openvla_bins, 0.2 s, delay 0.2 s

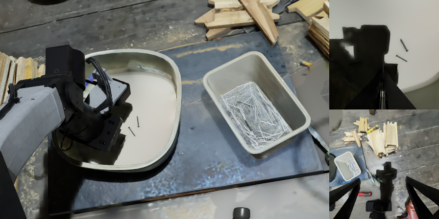R 353 -77 422, 17 -6 98, 99 -2 -17, 98. L -112 53 767, 24 29 93, 89 32 -33, 5. Camera 719, -17 -42 -89

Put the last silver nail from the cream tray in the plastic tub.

128 128 128 128 128 128 255 127 123 119 127 126 123 0
